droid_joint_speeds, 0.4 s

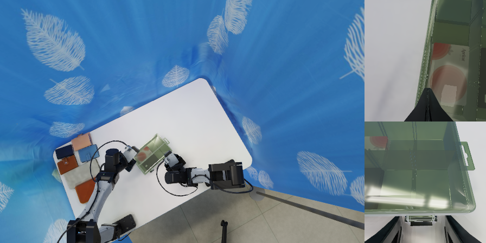R joints 67 88 19 15 39 39, 205 -98 20, 76 18 -63, 24 -97 2, 45. L joints -32 96 51 -13 19 29, 301 62 61, 26 -53 -81, -91 -41 -2, 0. Camera 106 -144 1192, 20 -9 -97, -46 -89 -1

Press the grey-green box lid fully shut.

[0.00, 0.01, 0.00, 0.01, 0.00, 0.00, 0.73, 0.00, 0.00, 0.00, 0.00, 0.00, 0.00, 1.00]
